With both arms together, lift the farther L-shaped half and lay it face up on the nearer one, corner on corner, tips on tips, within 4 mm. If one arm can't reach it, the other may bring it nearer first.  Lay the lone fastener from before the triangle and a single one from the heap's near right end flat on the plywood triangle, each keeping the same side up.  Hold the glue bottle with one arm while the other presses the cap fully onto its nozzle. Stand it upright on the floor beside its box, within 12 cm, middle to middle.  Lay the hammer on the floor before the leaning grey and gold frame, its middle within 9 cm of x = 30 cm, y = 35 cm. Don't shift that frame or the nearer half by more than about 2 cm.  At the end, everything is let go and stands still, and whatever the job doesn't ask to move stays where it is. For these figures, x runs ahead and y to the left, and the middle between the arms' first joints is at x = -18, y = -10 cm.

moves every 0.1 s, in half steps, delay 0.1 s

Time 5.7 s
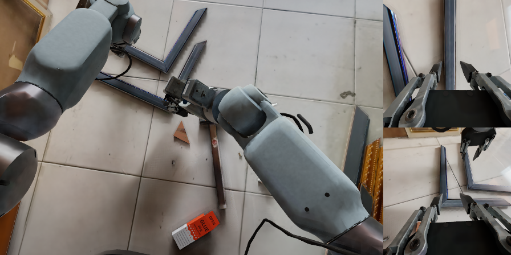C578 R475669306441571539542485590045e562579206 L444680350485593534547477585045e438569249

L506514499
L502512497
L499514497e507484519
L503514499e509480523
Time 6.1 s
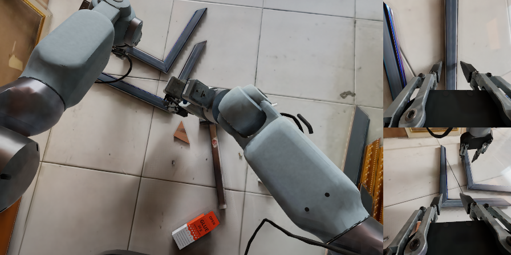C578 R475669306441571539542485590045e562579206 L444682351486593534547476585045e439567251

L499514497
L497514491
L500500500500500500500
L500500500
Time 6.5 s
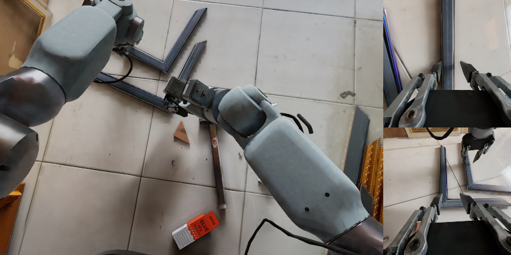C578 R475669306441571539542485590045e562579206 L445682352486593535547475585045e440565253

hold
hold
L501502498500500500470
L501502498500500500470
L501502498500500500480
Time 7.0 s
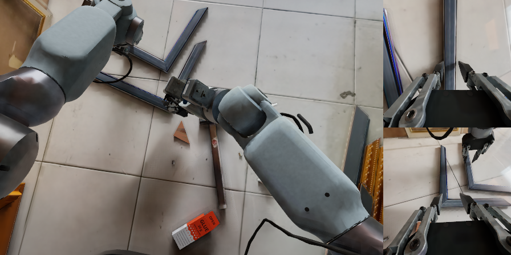C578 R475669306441571539542485590045e562579206 L444682352486593535547475585031e440565253

L501502498500500500485
L501502498500500500485
L501500498500500500485
hold
